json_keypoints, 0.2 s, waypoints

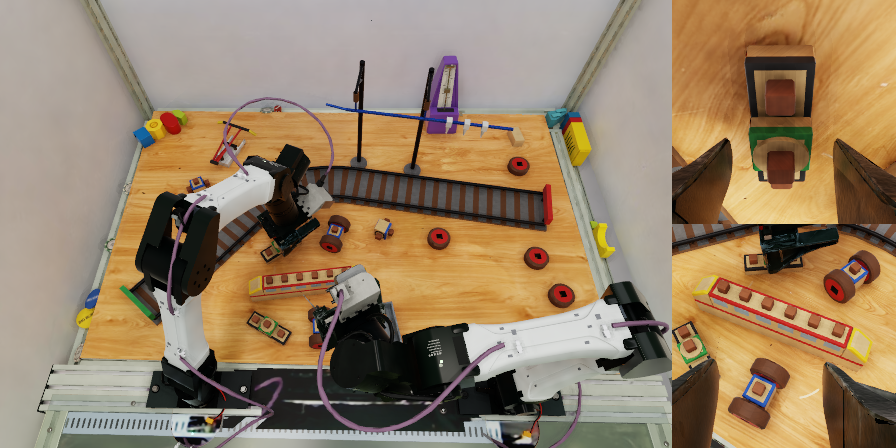R 99 33 241, 83 49 -26, 51 -86 0, 56. L 324 165 34, 8 -12 -99, -80 -60 1, 55. Camera -178 10 953, 51 3 -86, 2 -100 -2
{"right": {"points": [-0.3, -26.2, 272.8, 80.0, 65.3, 241.1, 118.6, 0.2, 241.3]}, "left": {"points": [314.1, 178.9, 152.5, 293.4, 142.6, 33.9, 353.6, 187.5, 33.4]}}

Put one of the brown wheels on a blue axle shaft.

{"right": {"points": [-0.3, -26.2, 273.0, 80.1, 65.4, 241.4, 118.7, 0.1, 241.5]}, "left": {"points": [306.9, 190.8, 146.5, 294.4, 142.6, 30.9, 355.2, 187.7, 30.3]}}
